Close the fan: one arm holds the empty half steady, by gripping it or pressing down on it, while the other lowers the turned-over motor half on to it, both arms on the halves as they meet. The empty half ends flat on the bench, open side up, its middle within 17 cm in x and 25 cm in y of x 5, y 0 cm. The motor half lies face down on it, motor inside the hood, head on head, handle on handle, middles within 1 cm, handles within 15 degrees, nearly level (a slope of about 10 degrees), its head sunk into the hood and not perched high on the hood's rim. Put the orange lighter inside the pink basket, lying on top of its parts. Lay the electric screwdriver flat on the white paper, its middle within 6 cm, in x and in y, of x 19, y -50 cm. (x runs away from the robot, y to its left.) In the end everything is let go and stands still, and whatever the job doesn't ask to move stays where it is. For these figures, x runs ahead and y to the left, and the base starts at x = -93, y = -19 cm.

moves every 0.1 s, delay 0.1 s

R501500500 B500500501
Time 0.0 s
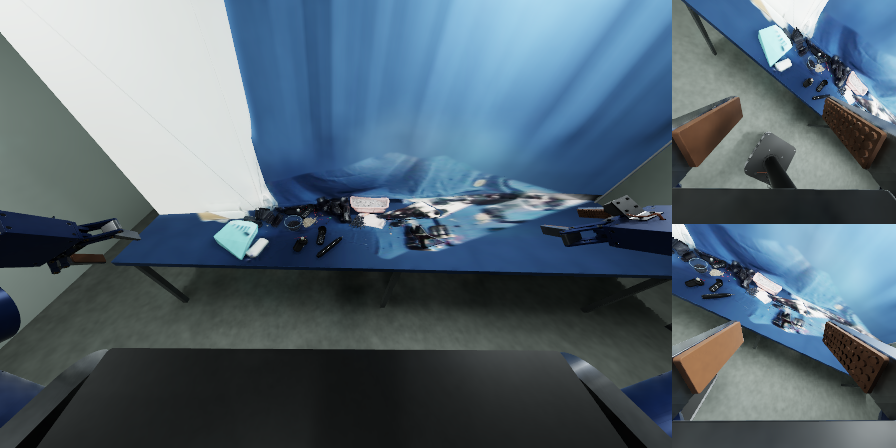C545 R624573326502563578589463527076 L374588317501583556579465550076 E500545

R506499501500501499500
R511498502499501497500
R516497504499501494500
R521496504498501493500
R524494504497501492500
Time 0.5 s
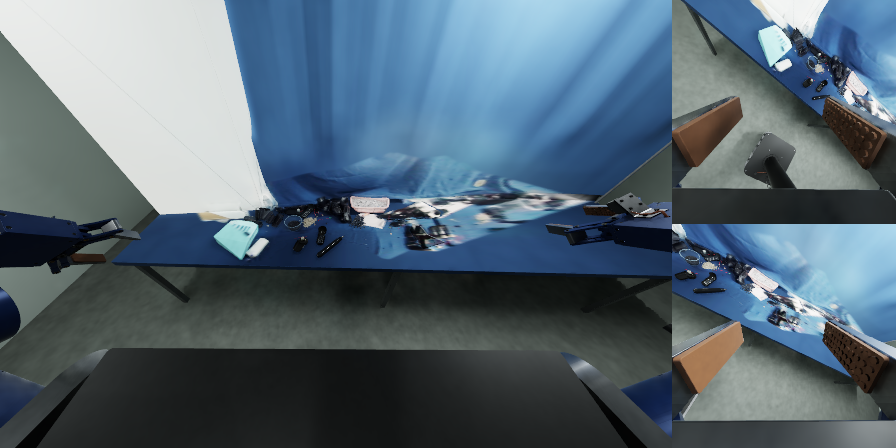C545 R628572327507563577587458527076 L374588317501583556579465550076 E500545

R527492506497501490500
R528490508497501488500
R528488510496500487500
R528486512495499486500
R527484515495499485500
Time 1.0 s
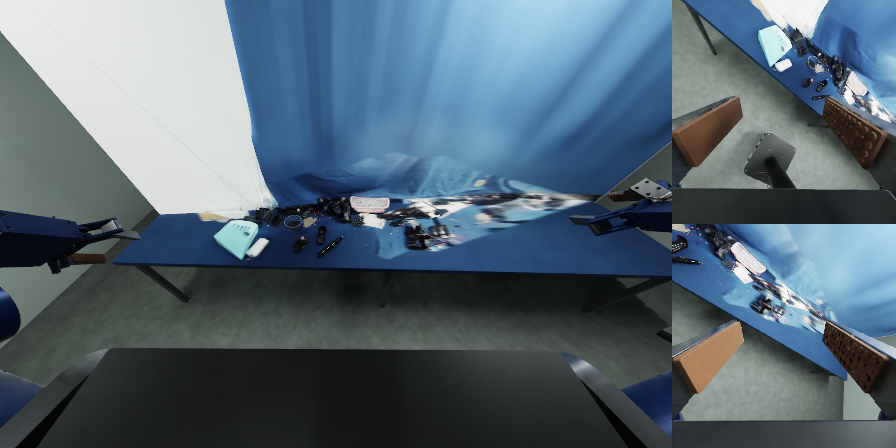C545 R642567331520565573577443530076 L374588317501583556579465550076 E500545

R523483519495498484500
R518483523494496483500
R513485528492495483500
R507488533492494483500
R500492538491492483500
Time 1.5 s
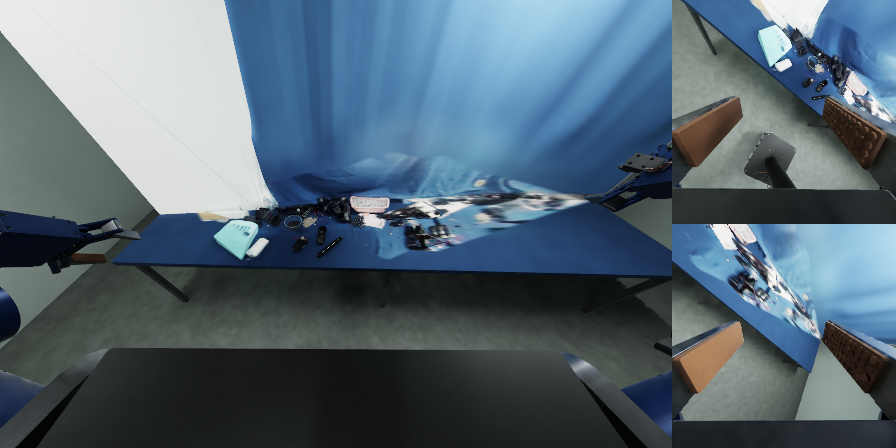C545 R652558343535565568555427541076 L374588317501583556579465550076 E500545

R493499541490491483500
R486508545489489484500
R478518548488488485500
R471529547488487486500
R463541547487485487500
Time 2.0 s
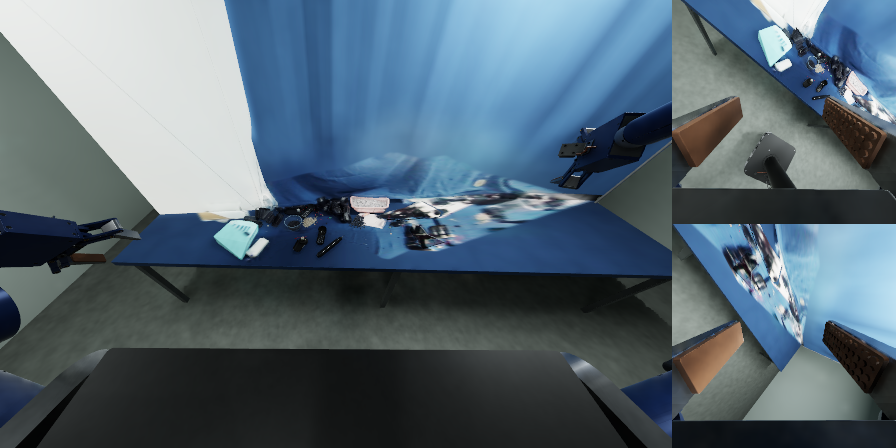C545 R645562366542566563522425563076 L374588317501583556579465550076 E500545

R458554543486485489500
R452567538485485490500
R447579530484484491500
R443589520484483494500
R441597508484484496500
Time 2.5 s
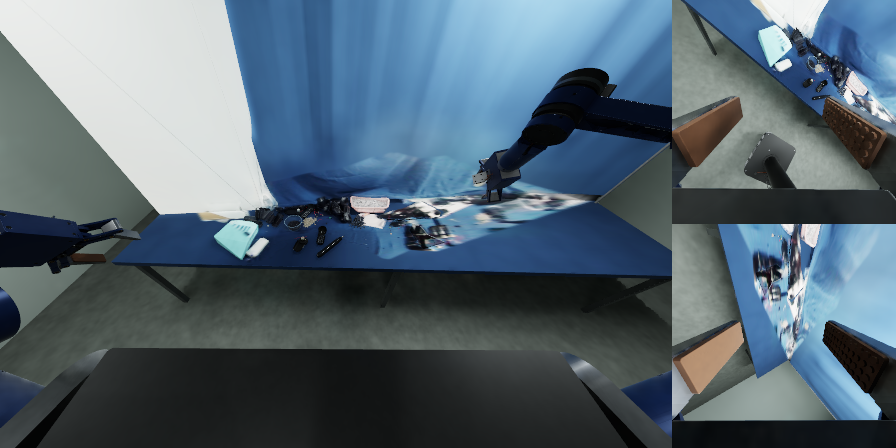C545 R620594386537574556488444582076 L374588317501583556579465550076 E500545

R440603495484484497500
R440605483483484499500
R438608470483485500500
R438605457484486502500
R440599447484487503500
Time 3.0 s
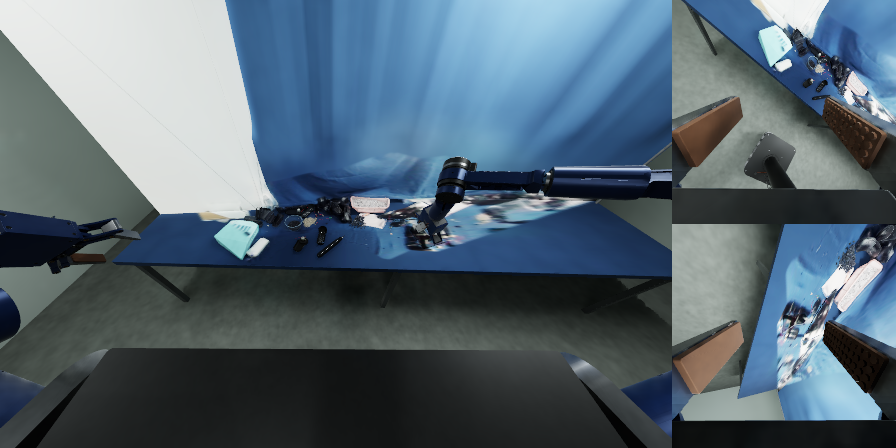C545 R587648379524588541462469587076 L374588317501583556579465550076 E500545

R441594438484488504500
R442585431485490505500
R447575427486491506500
R448567424486491506500
R453556427487493505500
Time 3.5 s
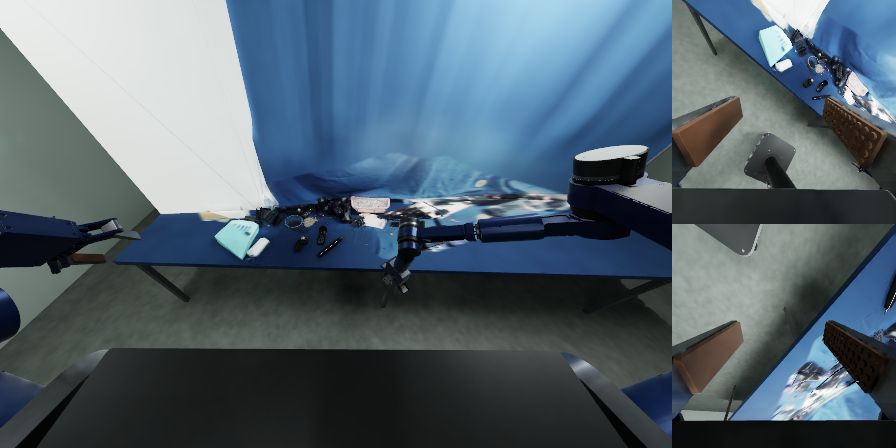C545 R556693345509598519446489584076 L374588317501583556579465550076 E500545

R456547428489494506500
R460538433490495506500
R465530440491496505500
R471523449493497504500
R478516460495498504500
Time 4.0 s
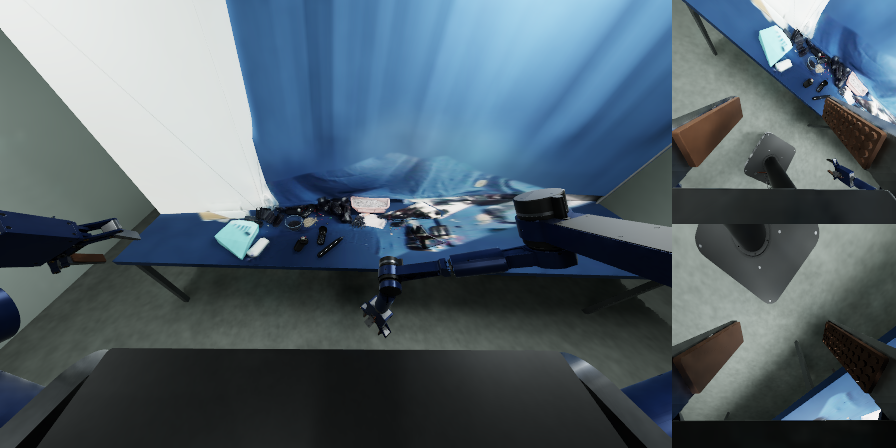C545 R535713311498600501439498579076 L374588317501583556579465550076 E500545

R485511472496499503500
R492507484
R497503494
hold
hold
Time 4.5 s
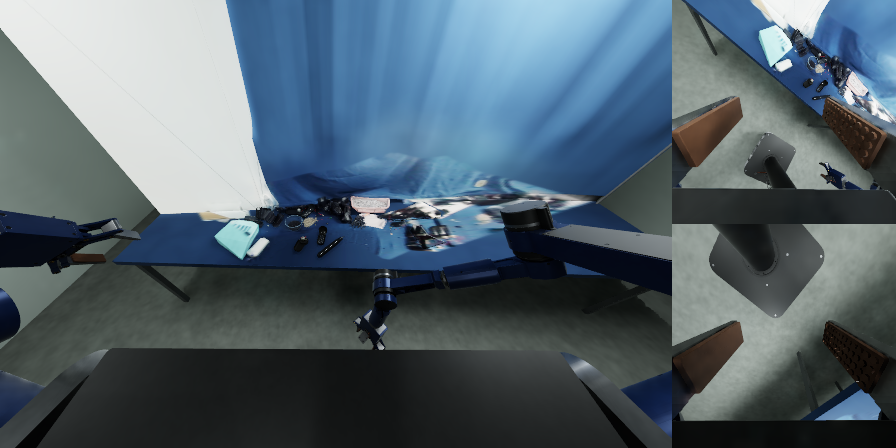C545 R528717300495600496437500578076 L374588317501583556579465550076 E500545

R501502501
R501502501
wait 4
L501501499498500499500
L502501497496501498500
L503502495495501498500
L506502494493501496500
L508503493491501495500
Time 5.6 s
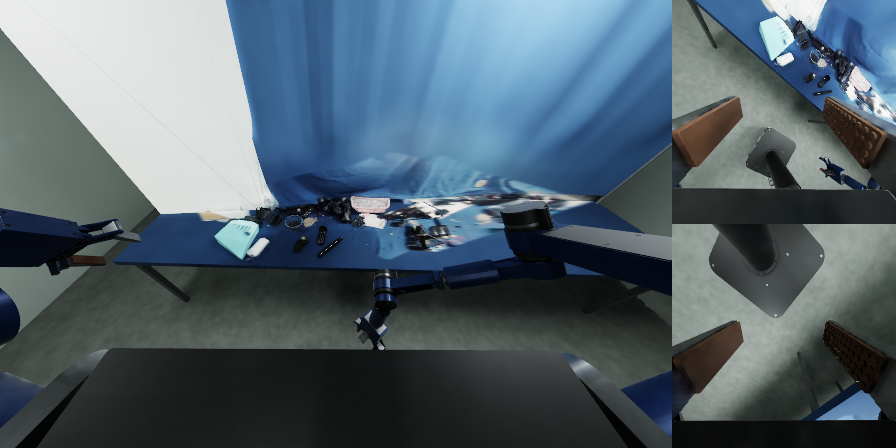C545 R529717300495600496437500578076 L375589316504586551579466551076 E500545

L510503492488501494500
L514503490486500493500
L517503488484499492500
L521503488482498490500
L526502488479497489500
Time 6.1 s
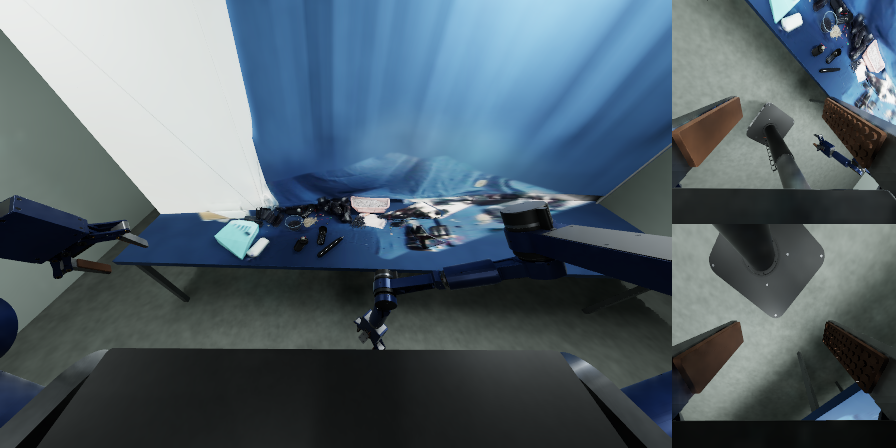C545 R529717300495600496437500578076 L383590311517594529574468559076 E500545

L530503487477495488500
L536503488474494488500
L540503490471491488500
L545503492469489488500
L548504495467487488500
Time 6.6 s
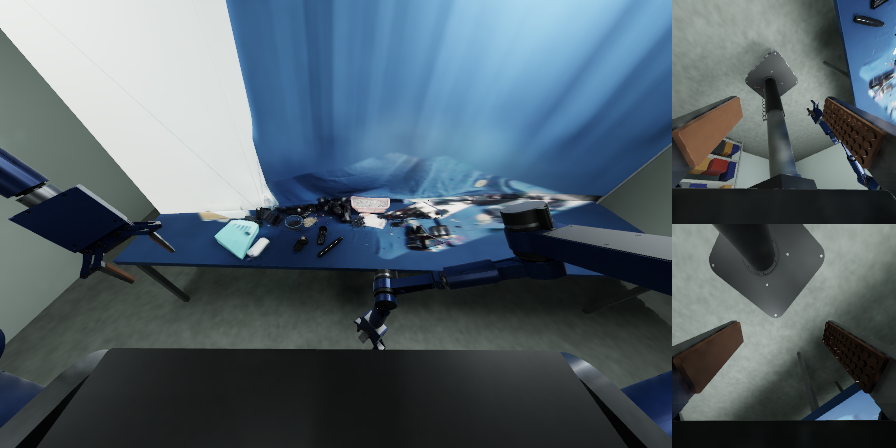C545 R529717300495600496437500578076 L402591305538592489558486580076 E500545

L551507499464484488500
L553511503462482490500
L555515508460480491500
L555520511459479492500
L554527514457477494500
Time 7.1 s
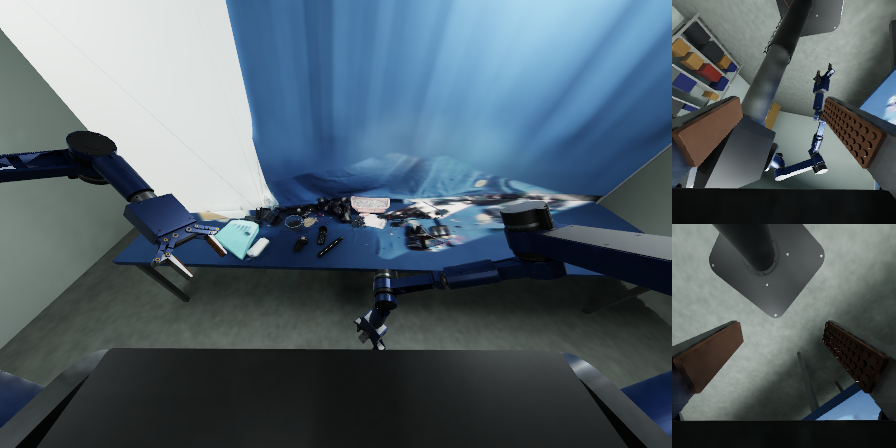C545 R529717300495600496437500578076 L430595307565559453530537588076 E500545

L552535516457477496500
L549542516456478497500
L546550516455477498500
L542557514456477499500
L538563510456478500500
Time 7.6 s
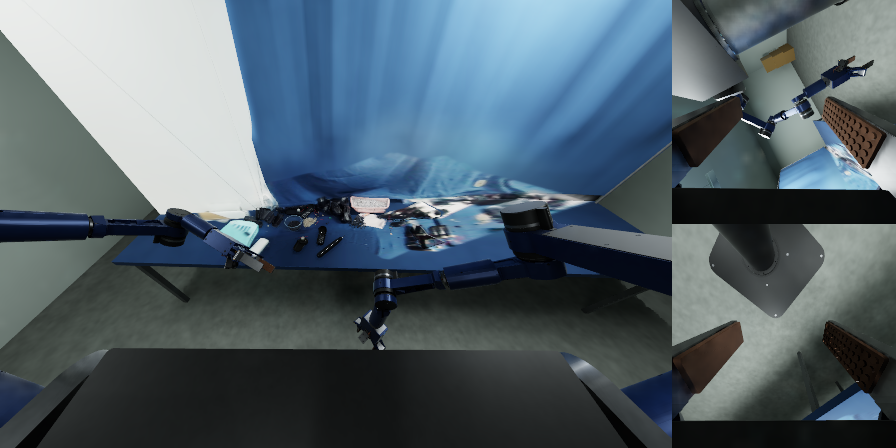C545 R529717300495600496437500578076 L456615317589516458502592540076 E500545

L533567504456479500500
L529568498459480501500
L525570492460481502500
L521567487463483501500
L517564482466485501500
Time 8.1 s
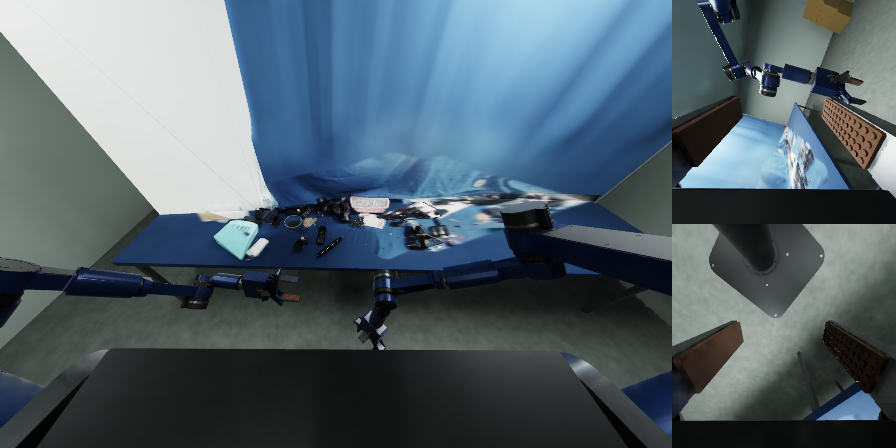C545 R529717300495600496437500578076 L471649318599498490499594465076 E500545

L514557480469486501500
L513549479473487501500
L510543478477490501500
L507533481482492500500
L506524485487494500500
